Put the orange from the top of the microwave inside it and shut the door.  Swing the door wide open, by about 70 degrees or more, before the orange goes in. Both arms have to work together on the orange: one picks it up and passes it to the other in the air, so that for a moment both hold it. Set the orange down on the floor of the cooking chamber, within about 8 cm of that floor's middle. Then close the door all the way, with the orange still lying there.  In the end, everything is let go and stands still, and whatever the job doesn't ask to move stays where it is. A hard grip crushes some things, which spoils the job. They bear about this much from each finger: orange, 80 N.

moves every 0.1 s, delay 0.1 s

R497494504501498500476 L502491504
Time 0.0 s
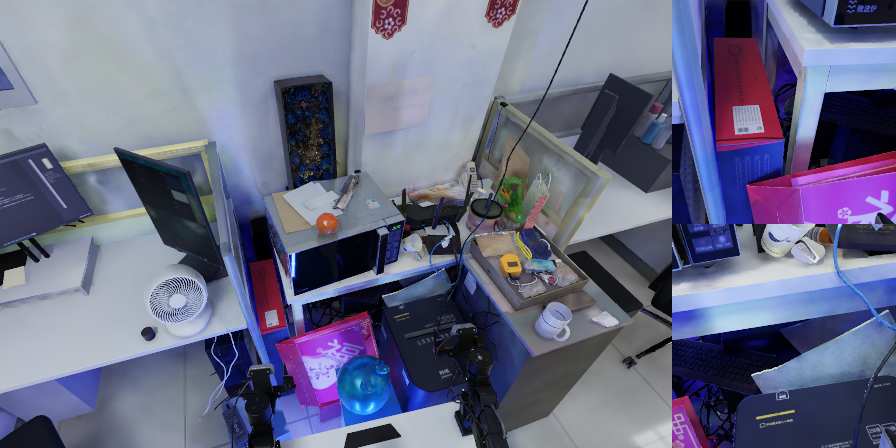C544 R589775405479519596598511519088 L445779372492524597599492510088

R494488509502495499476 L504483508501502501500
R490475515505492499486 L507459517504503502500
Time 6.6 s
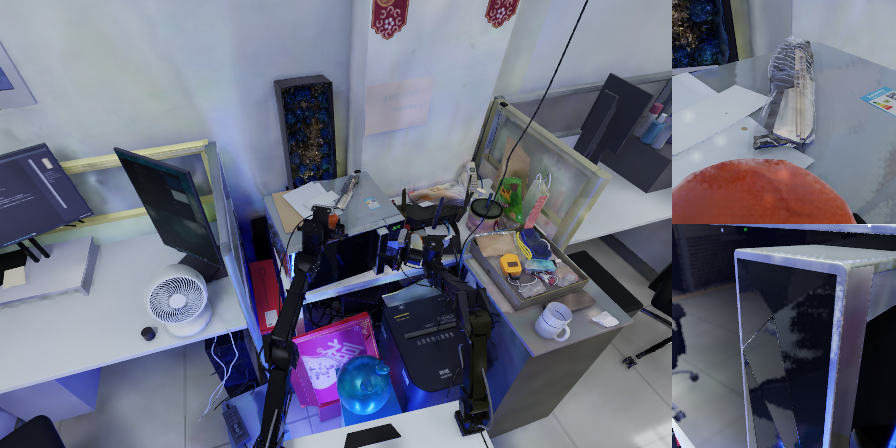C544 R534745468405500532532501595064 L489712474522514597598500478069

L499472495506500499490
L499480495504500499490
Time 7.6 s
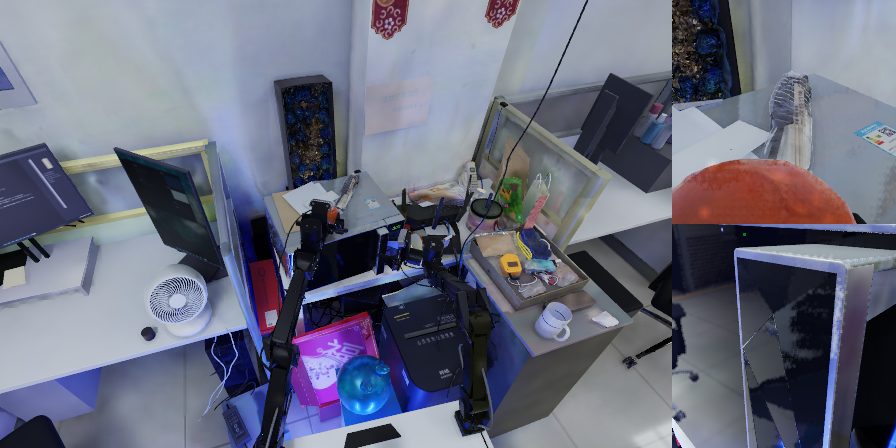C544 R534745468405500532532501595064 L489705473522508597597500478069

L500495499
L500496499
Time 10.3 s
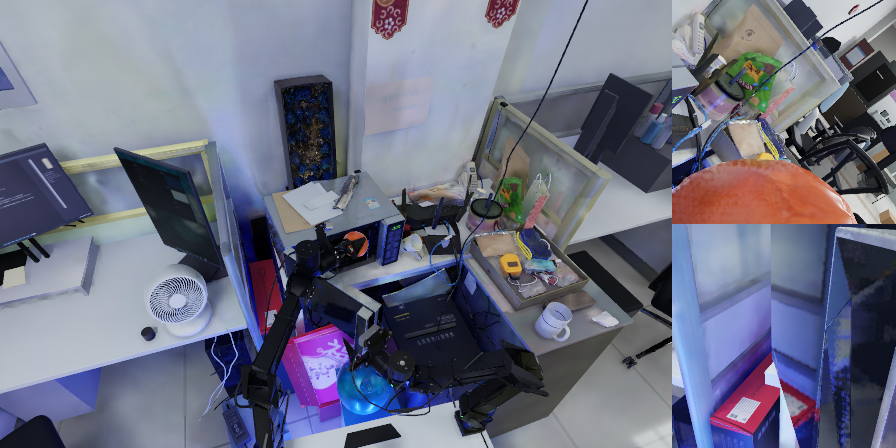C544 R506746383436503577577498564064 L514697431576502565543424452069

R459494472501516502500 L510500485493508494490
R462495478501514501500 L505502493495504497490
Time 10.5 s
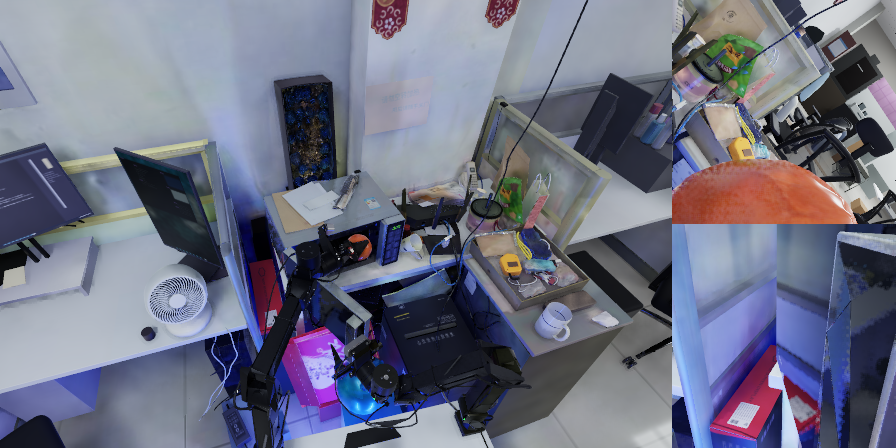C544 R497745377444502583583498556064 L516696428580501560536419453069

R466496482501512501500 L503502497498502499490
R475497488500510501500 L501502500
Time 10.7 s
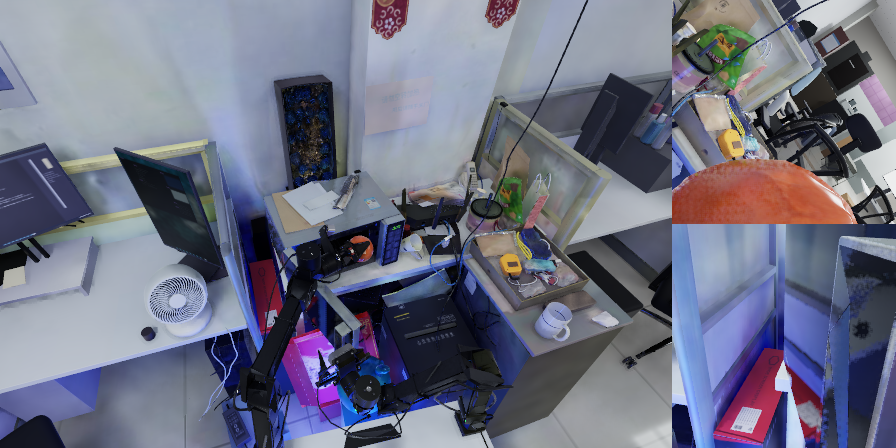C544 R490745373451501587587498549064 L517696427581501558534418454069

R482497491500507500500 L501502500
R492497496500504500500 L501502500
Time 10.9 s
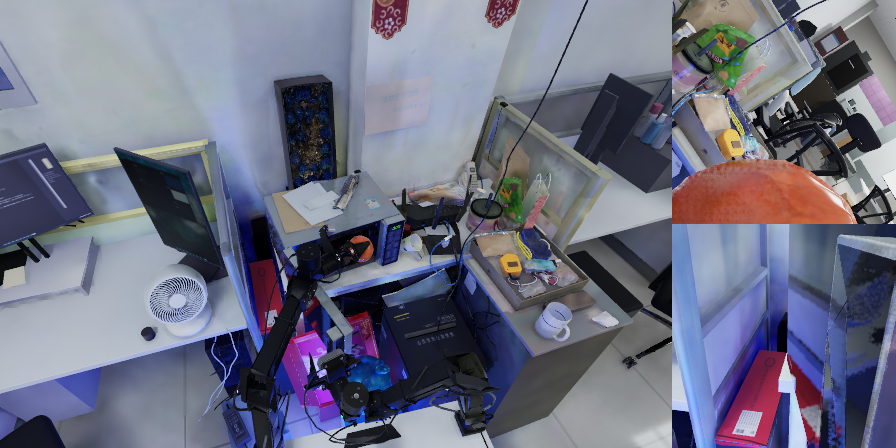C544 R485745370455500589589498545064 L517696427581501558534418455069

R498498499 L500502500
L500502500
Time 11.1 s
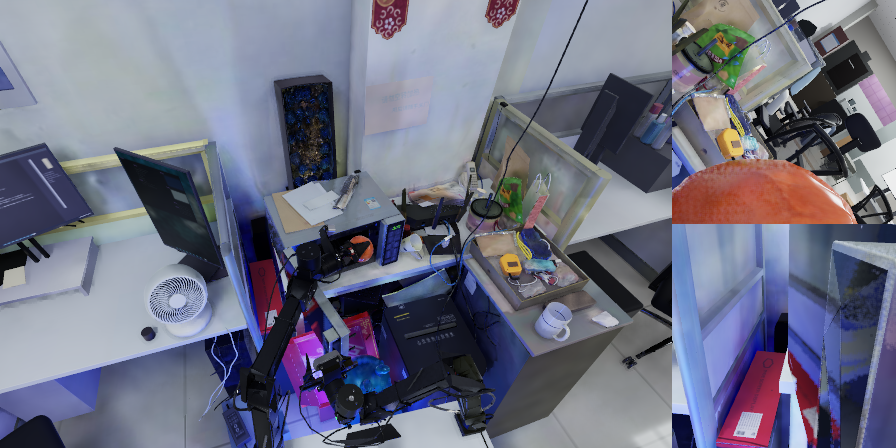C544 R483745370457500590590499543064 L517696426581501558534418454069

hold
L500502501
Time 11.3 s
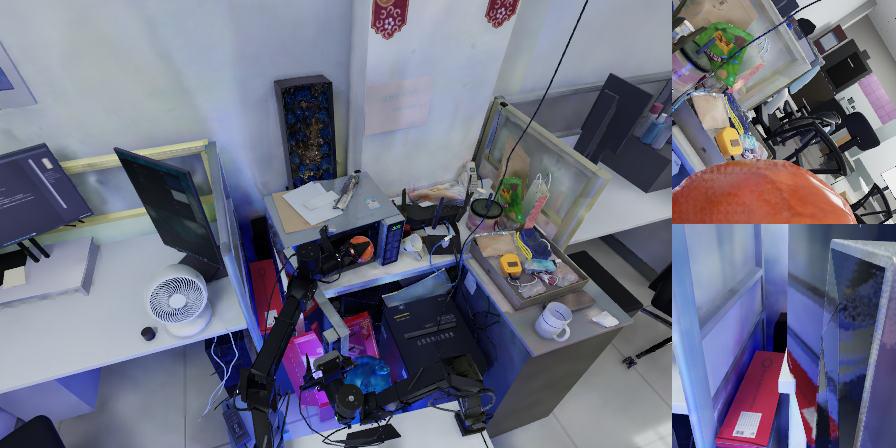C544 R483745370457500590590499543064 L517696426582501558534418454069

hold
hold
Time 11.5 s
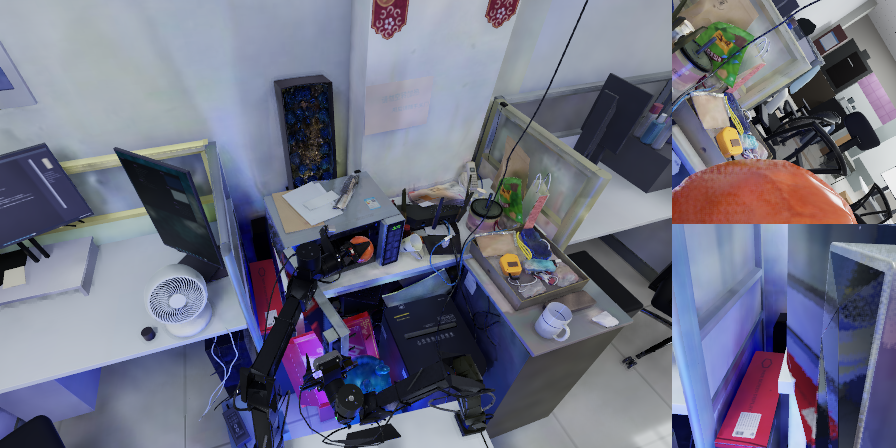C544 R483744370457500590590498543064 L517696426582501558534418454069

hold
R505500490
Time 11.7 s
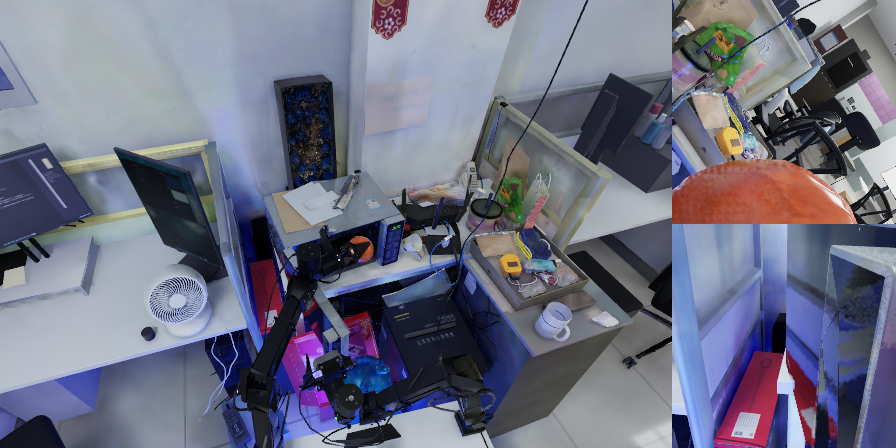C544 R483744370458500591591498542064 L517697426582501558534418454069

R510500481
R523494468500498501500
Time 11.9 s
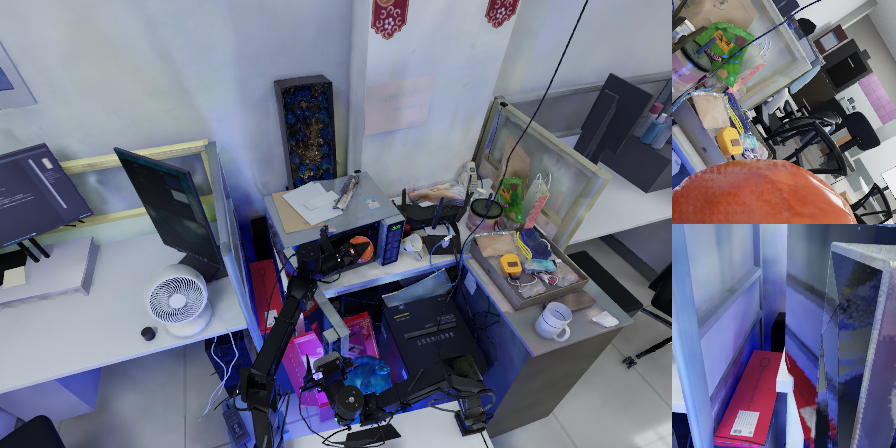C544 R484745368458500591591497542064 L517697426582501558534418454069

R533487463500497501500
R543469484500493502524
